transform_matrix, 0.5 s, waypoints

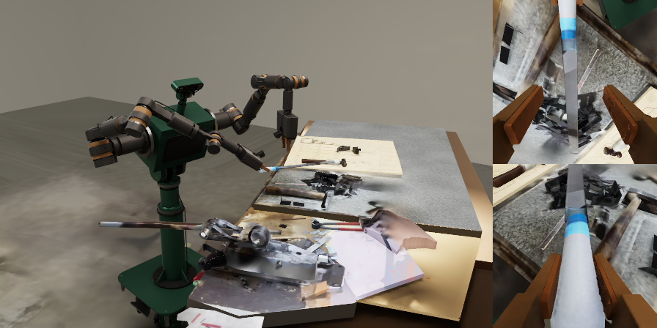R 590 106 108, 39 71 -59, 88 -48 0, 23. L 629 190 196, 0 0 -100, -87 49 0, 46. Base. Camera 1772 -1210 774, -66 67 -34, 71 70 0
right matrix: 0.287 0.876 0.388 0.590 0.514 -0.482 0.710 0.106 0.809 -0.005 -0.588 0.108; gripper: 0.023
left matrix: -0.491 -0.871 -0.004 0.629 -0.871 0.491 -0.005 0.190 0.006 0.001 -1.000 0.196; gripper: 0.046
base: 0.000 0.000 0.000

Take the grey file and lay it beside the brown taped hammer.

right matrix: 0.286 0.876 0.389 0.586 0.516 -0.483 0.708 0.107 0.808 -0.002 -0.590 0.108; gripper: 0.000
left matrix: -0.484 -0.875 -0.001 0.631 -0.875 0.484 -0.004 0.188 0.004 -0.001 -1.000 0.194; gripper: 0.045
